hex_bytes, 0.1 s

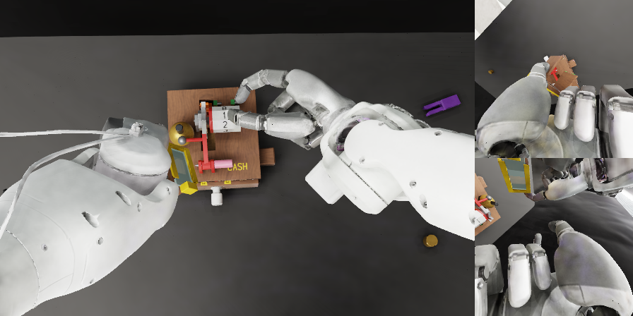R 1 691 233, -90 44 -2, -26 -57 -78, 28, tips -49 -74 195, -45 -108 194, -23 -75 100, -5 -78 94, 15 -85 83. L -124 792 163, -10 97 -24, -27 20 94, 60, tips -49 64 199, -48 136 199, -17 77 102, 2 78 96, 21 80 84. Camera 1026, 0 97 23, 100 0 0

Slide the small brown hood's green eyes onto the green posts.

87376C7FC7B3816708ACB800800800800800800800800800800800800800800800800800800800800800D67800800800800800800800800800800800800800800800
